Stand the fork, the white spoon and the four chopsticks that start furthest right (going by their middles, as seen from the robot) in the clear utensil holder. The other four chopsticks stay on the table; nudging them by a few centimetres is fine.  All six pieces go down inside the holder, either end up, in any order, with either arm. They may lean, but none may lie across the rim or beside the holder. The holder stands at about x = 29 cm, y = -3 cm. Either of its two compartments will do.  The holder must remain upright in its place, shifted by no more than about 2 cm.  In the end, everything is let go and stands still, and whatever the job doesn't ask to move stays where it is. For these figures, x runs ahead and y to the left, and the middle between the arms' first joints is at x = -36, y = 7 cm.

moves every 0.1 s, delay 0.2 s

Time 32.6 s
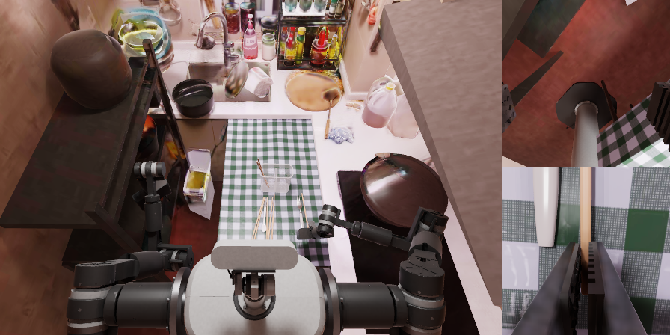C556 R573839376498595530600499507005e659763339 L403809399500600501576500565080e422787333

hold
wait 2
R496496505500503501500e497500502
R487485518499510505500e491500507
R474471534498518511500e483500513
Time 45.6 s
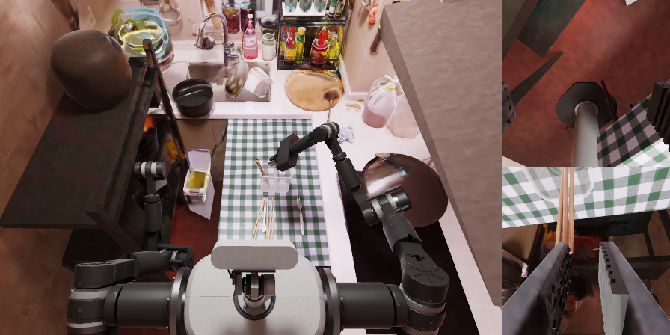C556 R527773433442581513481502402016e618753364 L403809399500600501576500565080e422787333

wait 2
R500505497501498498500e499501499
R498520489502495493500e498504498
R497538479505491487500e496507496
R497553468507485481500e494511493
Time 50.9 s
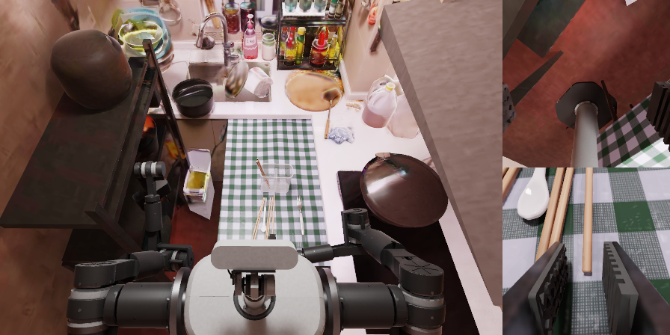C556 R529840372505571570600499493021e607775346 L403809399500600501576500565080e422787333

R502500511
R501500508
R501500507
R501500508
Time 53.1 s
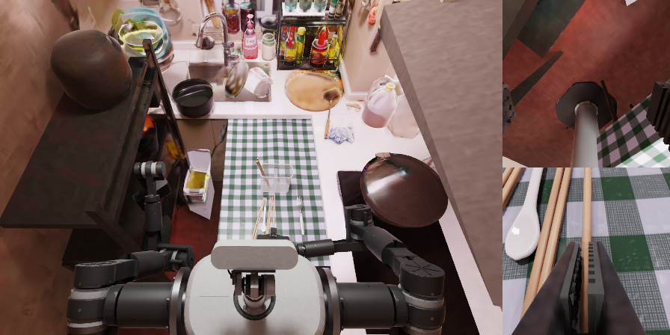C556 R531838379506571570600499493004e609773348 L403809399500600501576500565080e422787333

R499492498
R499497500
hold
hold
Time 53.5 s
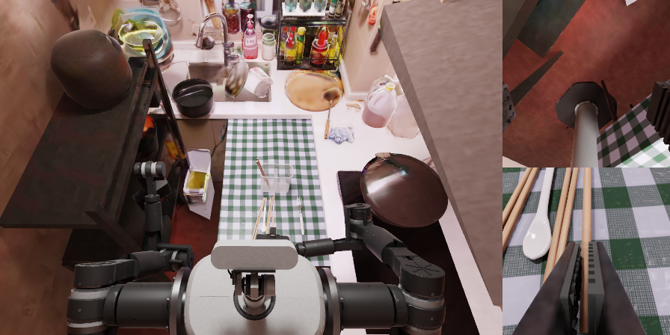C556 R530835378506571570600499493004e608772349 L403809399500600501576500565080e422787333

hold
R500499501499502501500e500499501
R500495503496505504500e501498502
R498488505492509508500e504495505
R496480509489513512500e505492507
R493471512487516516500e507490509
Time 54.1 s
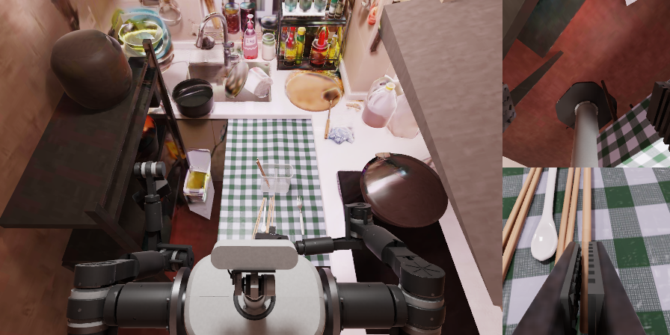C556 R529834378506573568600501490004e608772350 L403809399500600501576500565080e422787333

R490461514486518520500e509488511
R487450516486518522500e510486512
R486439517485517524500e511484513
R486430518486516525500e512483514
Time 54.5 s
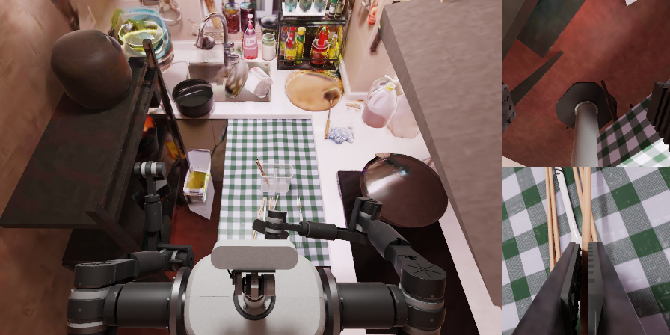C556 R525822381500586551592520466004e610768353 L403809399500600501576500565080e422787333

R489424518488514525500e512482514
R491421516489511524500e512482513
R496421515491509522500e510483512
R499427511494507520500e509484510
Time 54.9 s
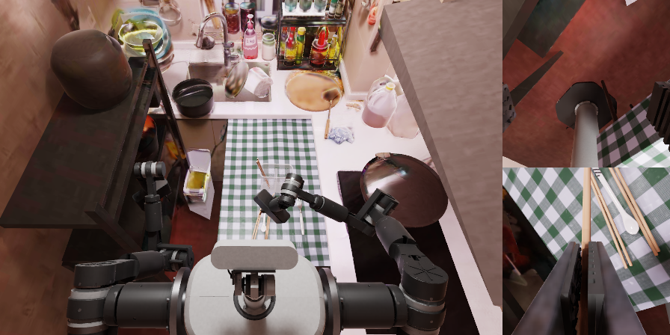C556 R518790387473591531567541438004e616760359 L403809399500600501576500565080e422787333

R501438507495505516500e509486508
R503453505496504512500e506489507
R503472504499502507500e504494504
R502490502e502498501
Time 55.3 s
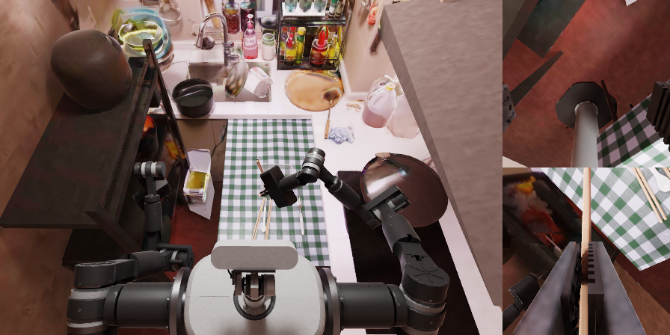C556 R517762390452584526548550428004e619754363 L403809399500600501576500565080e422787333

R500498500
hold
hold
hold
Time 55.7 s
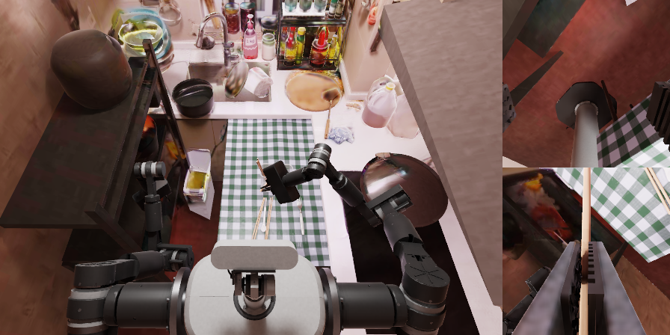C556 R518757391449582526545551427004e620753364 L403809399500600501576500565080e422787333

R500498504498502500500e499498501
R499496515496505501500e496495503
R497493530493509503500e494492505
R497491542489514504500e491488508
R498489549487516505500e488484510
R499487552485517506500e487482510
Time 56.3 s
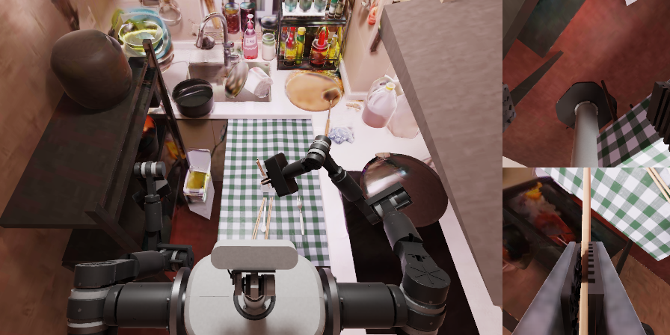C556 R518756398450583525539547421004e619751365 L403809399500600501576500565080e422787333

R501488553484519507500e486480510
R501489550484519507500e486480510
R502491545483517507500e486479509
R502492538484515507500e487481508
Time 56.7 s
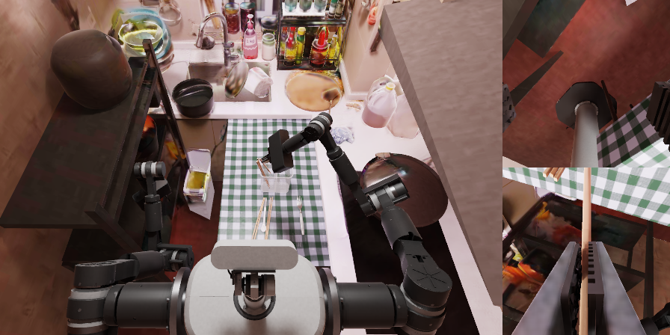C556 R519752423448583519507527404004e613743370 L403809399500600501576500565080e422787333

R502494529487512506500e489484506
R500496520490509504500e492488504
R500498512494506502500e495492503
R500498504e499497501
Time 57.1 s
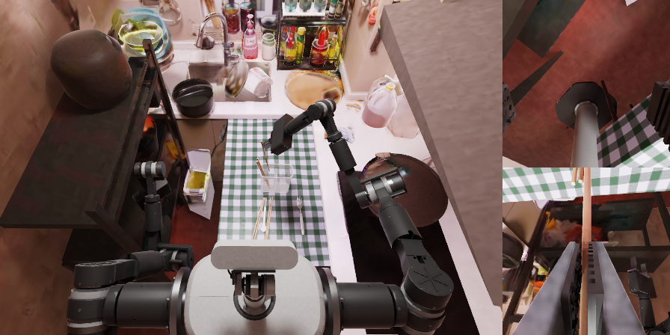C556 R520749437444582513485505401004e608736373 L403809399500600501576500565080e422787333

hold
hold
hold
hold
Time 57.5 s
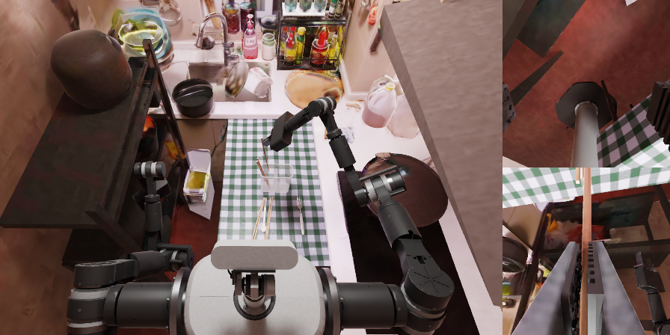C556 R520749439443582512482502402004e607734373 L403809399500600501576500565080e422787333

R503525503e504515495
R511579507e514545483
R519621502e521565471
R519605493e519554472
R511551492e509526485
R504512497
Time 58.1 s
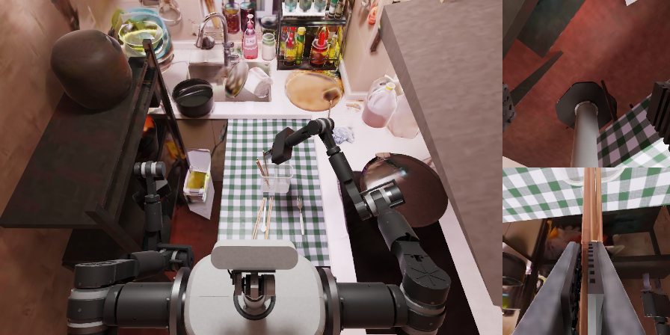C556 R523780441442581513482503402004e611749367 L403809399500600501576500565080e422787333

hold
hold
hold
R500500500500500500515
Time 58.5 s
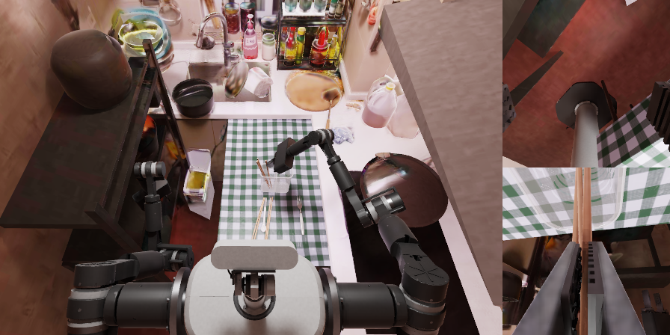C556 R525788440443581512482501402004e614755363 L403809399500600501576500565080e422787333

R500500500500500500515
R500500500500500500505
hold
hold
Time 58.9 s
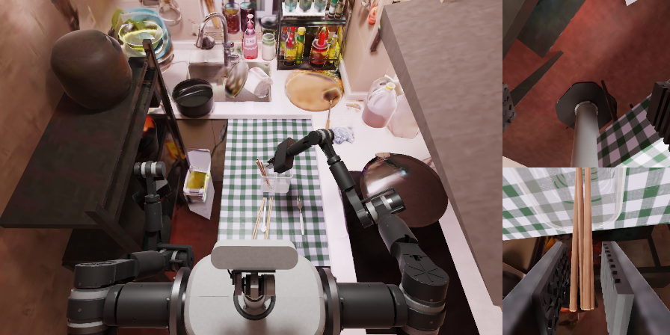C556 R525788440443581512481501402019e614755363 L403809399500600501576500565080e422787333

hold
R504496500
R508491500
R509490499
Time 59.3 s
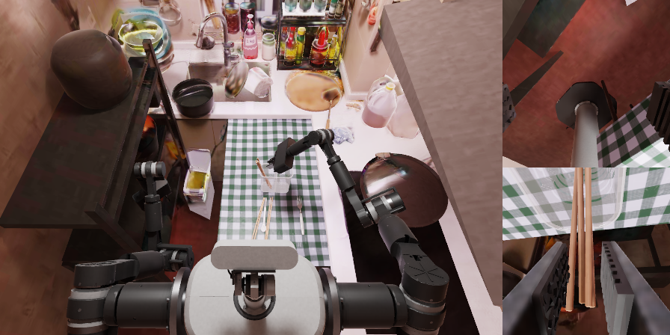C556 R525788439443581512482501402019e614755363 L403809399500600501576500565080e422787333

R508490497
R505490494
R502490492
R501491491
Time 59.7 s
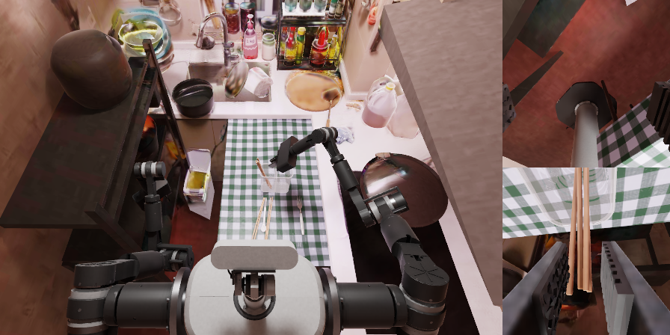C556 R528785438443581512482501402019e616755364 L403809399500600501576500565080e422787333

R501491491
R501491491
R501490491
R501490490
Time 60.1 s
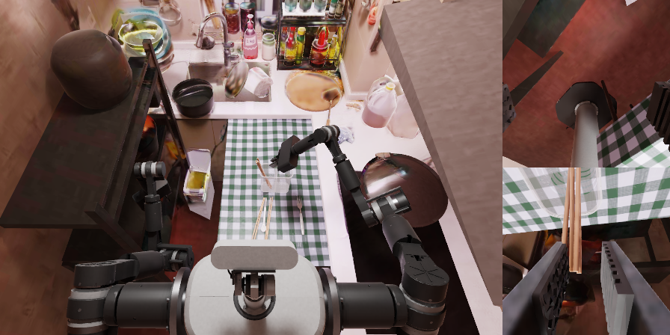C556 R529779435443581512482502402019e618754363 L403809399500600501576500565080e422787333

R501491490
R501491491
R501491491
R500495495
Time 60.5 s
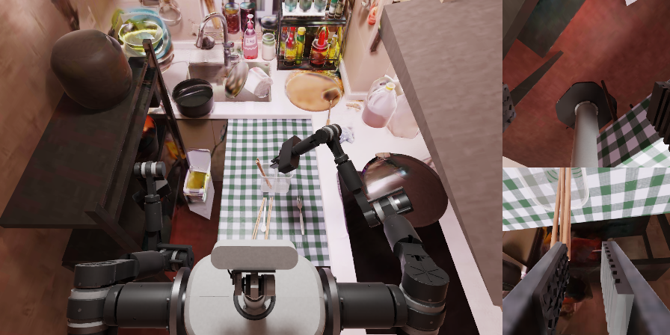C556 R529774431443581512482502402019e620755363 L403809399500600501576500565080e422787333

hold
hold
hold
R499505498501498499500e500501499
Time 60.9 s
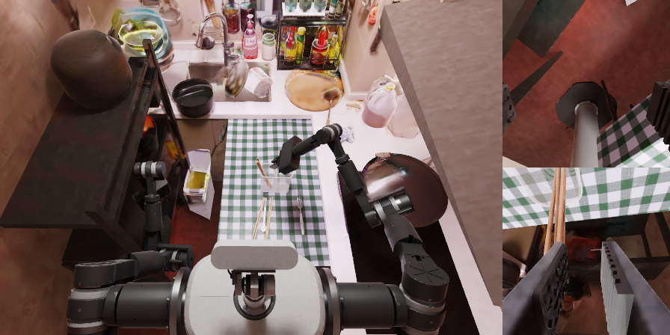C556 R529772429443581513482502402019e620755363 L403809399500600501576500565080e422787333

R496519491502495494500e497504498
R492537481504491488500e492507496
R489550472507486483500e489509494
R489560465509482478500e485511493
R490565459510477476500e482512492
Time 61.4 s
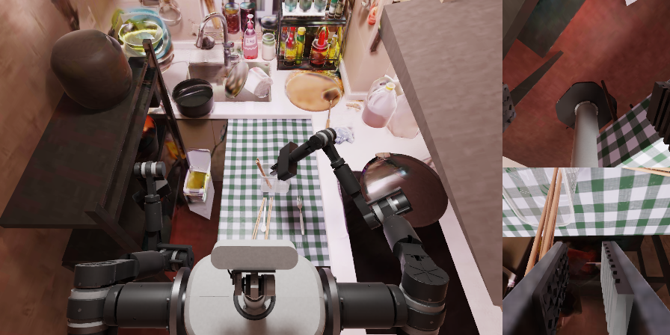C556 R529781426450586512488507401019e620756362 L403809399500600501576500565080e422787333

R492565456512473474500e482513491
R494561455514471473500e480513490
R495553456515469473500e479513489
R495545458516467474500e480513489
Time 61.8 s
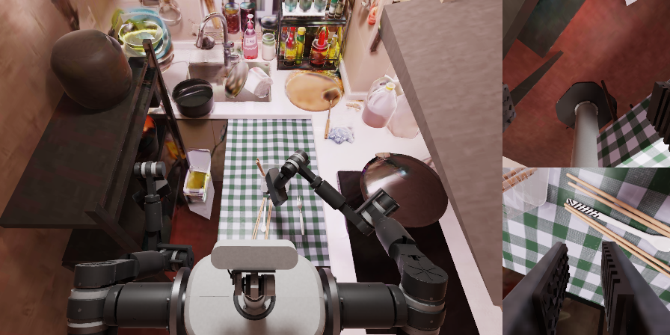C556 R526811408484597518533522408019e612761358 L403809399500600501576500565080e422787333

R494534463517467475500e481512489
R493525467517468477500e481510489
R488517469516469480500e483509490
R486510473516472483500e484507491
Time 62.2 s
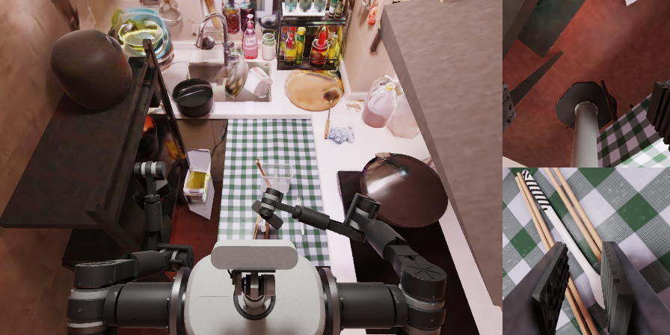C556 R526827395508592538575520437019e605766354 L403809399500600501576500565080e422787333

R485504476514475486500e486506493
R487501480512480489500e489504494
R489499485509486492500e491503496
R493499491505492495500e494502497
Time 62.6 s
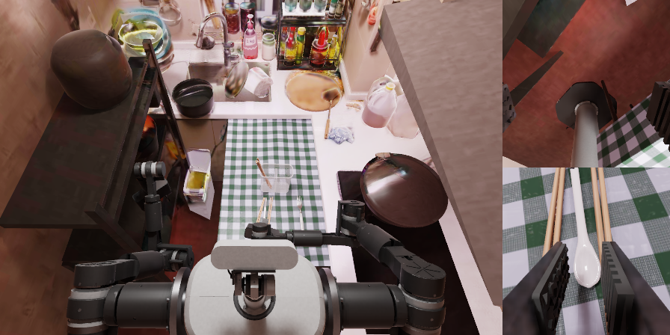C556 R521832385510577563597506478019e599769351 L403809399500600501576500565080e422787333

R497500495502497499500e498501499
hold
hold
hold
